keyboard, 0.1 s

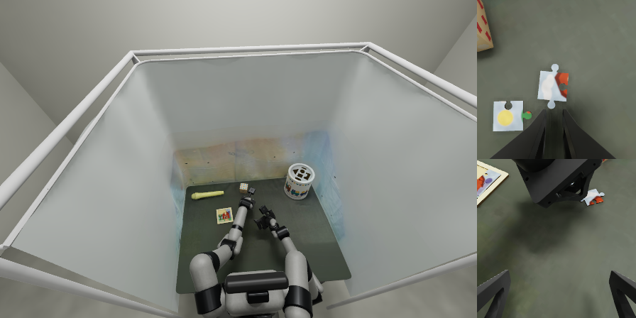R 133 1179 584, -48 62 62, 79 -1 61, 89. L 70 1213 711, 27 84 47, 88 -1 -48, 14. Camera 1245, -1 72 69, 100 1 0

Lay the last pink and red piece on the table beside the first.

L> a11 r10 s7
